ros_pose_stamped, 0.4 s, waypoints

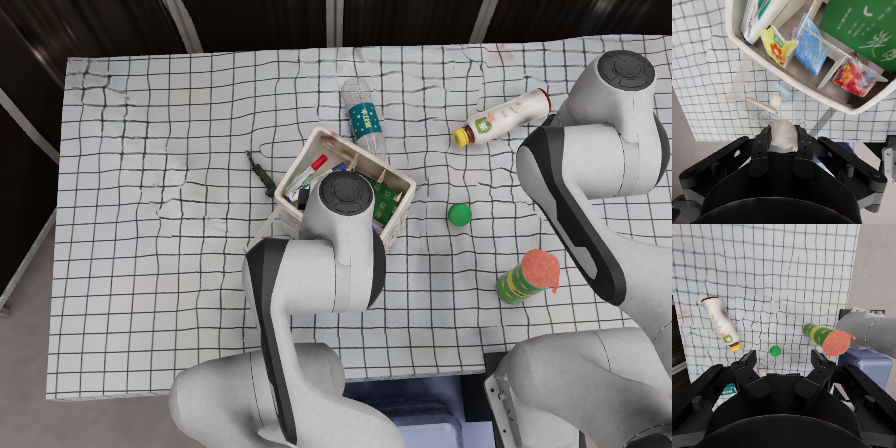R 321 -245 297, -5 -1 -100, -100 -3 5, 85. L 201 158 236, -6 15 -99, -10 -98 -14, 36. Camera -61 141 1352, 29 -2 -96, -6 -100 0
right_pose: {position: {x: 0.3214, y: -0.2454, z: 0.2974}, orientation: {x: 0.717, y: -0.697, z: -0.013, w: 0.020}}
right_gripper: {position: 0.0850}
left_pose: {position: {x: 0.2007, y: 0.1584, z: 0.2359}, orientation: {x: -0.996, y: 0.046, z: 0.034, w: 0.074}}
left_gripper: {position: 0.0361}

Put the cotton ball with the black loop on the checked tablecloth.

left_pose: {position: {x: 0.2811, y: 0.2857, z: 0.2582}, orientation: {x: -0.997, y: 0.045, z: 0.047, w: -0.043}}
left_gripper: {position: 0.0089}
